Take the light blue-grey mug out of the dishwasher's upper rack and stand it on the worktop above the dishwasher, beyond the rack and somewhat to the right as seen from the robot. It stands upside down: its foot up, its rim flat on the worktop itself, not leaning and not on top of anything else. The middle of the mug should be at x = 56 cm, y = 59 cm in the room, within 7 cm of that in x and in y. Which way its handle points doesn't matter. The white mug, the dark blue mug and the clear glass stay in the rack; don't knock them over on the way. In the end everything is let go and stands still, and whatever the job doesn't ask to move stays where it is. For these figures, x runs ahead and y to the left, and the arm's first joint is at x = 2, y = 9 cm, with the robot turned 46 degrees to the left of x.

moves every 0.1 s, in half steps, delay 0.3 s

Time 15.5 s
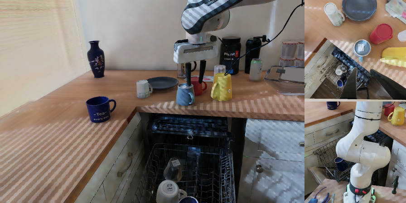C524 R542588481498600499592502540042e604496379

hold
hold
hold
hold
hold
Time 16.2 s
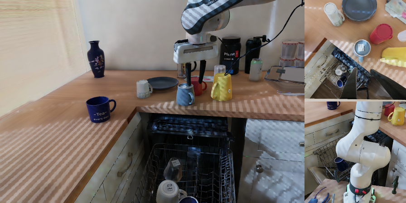C524 R542588481498600499592502539042e604496380

done
